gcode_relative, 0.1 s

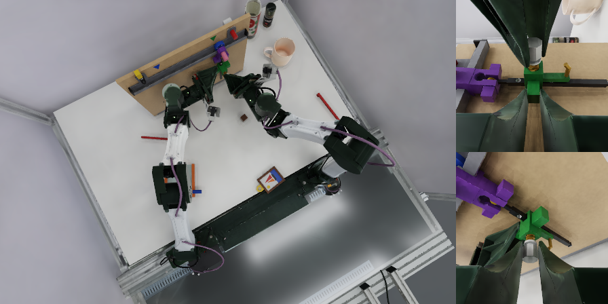R 477 -131 187, 100 0 0, 0 -66 -75, 18. L 518 -96 180, 0 -100 0, 0 0 -100, 14. Camera 166 55 958, 10 -6 -99, -49 -87 1

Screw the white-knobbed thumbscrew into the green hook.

T1 G91 G1 X0.6 Y-0.2 Z-0.9 A4.2 B-0.1 C-0.1 S0.0
T2 G91 G1 X0.0 Y0.0 Z0.0 A0.0 B0.0 C0.0 S0.0
